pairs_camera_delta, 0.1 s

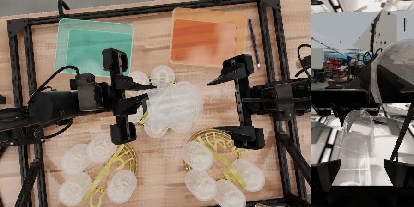R 115 4 417, -89 10 -45, 13 99 -4, 79. L -7 -24 414, 90 -14 -42, 12 99 -6, 6. Camera 799, 1 -4 -100

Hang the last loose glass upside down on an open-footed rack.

R: position x=-7 y=+0 z=-6 rotation rx=-0.3 ry=-3.9 rz=+0.0 grip=+1 | L: position x=-1 y=+7 z=-10 rotation rx=+1.5 ry=+5.7 rz=+0.7 grip=-6
